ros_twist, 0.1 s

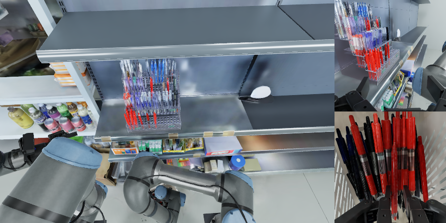R 271 -27 87, 11 -1 -99, 97 20 10, 21. L 326 290 884, 41 -89 -18, -91 -42 0, 88. Camera -44 -58 1525, 62 -3 -78, -5 -100 -1

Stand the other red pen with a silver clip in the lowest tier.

right_twist: {linear: {x: 0.004, y: -0.023, z: 0.000}, angular: {x: 0.00, y: 0.07, z: 0.00}}
right_gripper: {position: 0.022}
left_twist: {linear: {x: 0.000, y: 0.000, z: 0.000}, angular: {x: 0.00, y: 0.00, z: 0.00}}
left_gripper: {position: 0.088}
